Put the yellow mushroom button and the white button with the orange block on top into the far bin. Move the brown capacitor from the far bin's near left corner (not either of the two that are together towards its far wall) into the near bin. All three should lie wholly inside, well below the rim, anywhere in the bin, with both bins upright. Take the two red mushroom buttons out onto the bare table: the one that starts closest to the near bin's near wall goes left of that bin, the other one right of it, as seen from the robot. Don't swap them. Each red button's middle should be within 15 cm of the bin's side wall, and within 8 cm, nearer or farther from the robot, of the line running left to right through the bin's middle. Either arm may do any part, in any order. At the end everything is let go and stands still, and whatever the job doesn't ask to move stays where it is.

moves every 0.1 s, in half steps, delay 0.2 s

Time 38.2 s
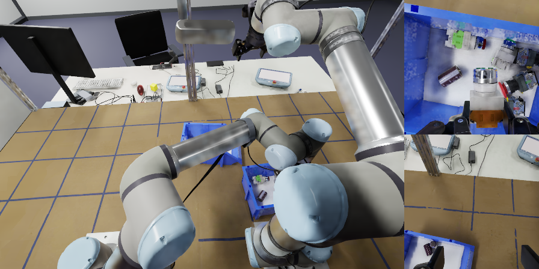C549 R539595434497587550599495514088 L576684349499600503595500532037

L502492496
L500494496
L500494498
L500496498
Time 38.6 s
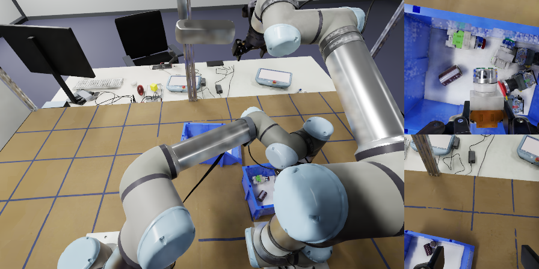C549 R539595434497587550599495514088 L576683349499600503595500532037

hold
hold
hold
hold
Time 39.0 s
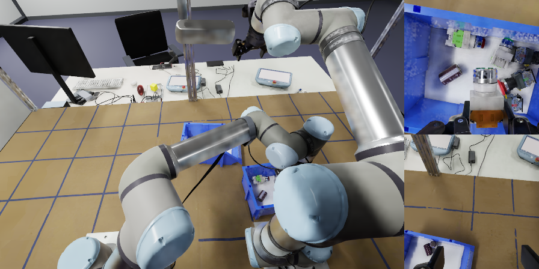C549 R539595434497587550599495514088 L576682349500600503595499532037

hold
L485502523
L440504583
L372504664498502500490
L288508742
L310506711
L353506655
